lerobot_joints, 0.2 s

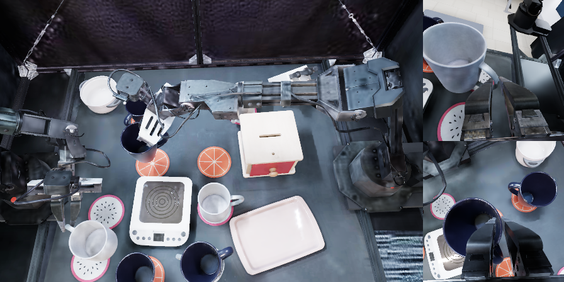R joints -8 26 -18 -8 44 19, 98 139 174, 18 58 -79, 93 -36 -6, 5. L joints 18 -15 63 -55 80 121, -132 310 125, -87 6 -49, -10 95 28, 6. Camera -285 -27 839, 45 0 -89, -3 -100 -2
{"right_j1.pos": -7.9, "right_j2.pos": 26.0, "right_j3.pos": -18.2, "right_j4.pos": -8.3, "right_j5.pos": 44.2, "right_j6.pos": 19.1, "right_grip.pos": 9, "left_j1.pos": 17.7, "left_j2.pos": -14.7, "left_j3.pos": 62.6, "left_j4.pos": -55.2, "left_j5.pos": 80.4, "left_j6.pos": 121.4, "left_grip.pos": 10}

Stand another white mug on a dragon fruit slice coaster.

{"right_j1.pos": -8.8, "right_j2.pos": 29.2, "right_j3.pos": -15.8, "right_j4.pos": -8.1, "right_j5.pos": 40.0, "right_j6.pos": 19.9, "right_grip.pos": 0, "left_j1.pos": 13.6, "left_j2.pos": -12.2, "left_j3.pos": 63.9, "left_j4.pos": -53.9, "left_j5.pos": 81.1, "left_j6.pos": 126.8, "left_grip.pos": 0}
